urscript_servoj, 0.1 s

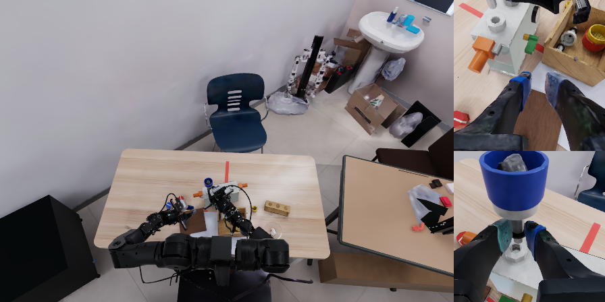R joints 18 10 -52 79 19 -12 -5, 355 93 184, 78 59 -22, 60 -80 0, 12. L joints 2 -75 40 97 -40 -27 -18, 246 164 168, 48 -74 -47, -84 -55 0, 13. Camera -161 -4 1321, 54 1 -84, 4 -100 1
servoj([0.3169, 0.1755, -0.9145, 1.3845, 0.3383, -0.2132, -0.0954]) # right
rq_move(222) # right
servoj([0.0297, -1.3033, 0.7000, 1.6847, -0.6909, -0.4678, -0.3080]) # left
rq_move(219) # left

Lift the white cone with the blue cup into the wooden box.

servoj([0.3102, 0.2771, -0.9072, 1.5378, 0.3557, -0.1997, -0.1738]) # right
rq_move(255) # right
rq_move(220) # left
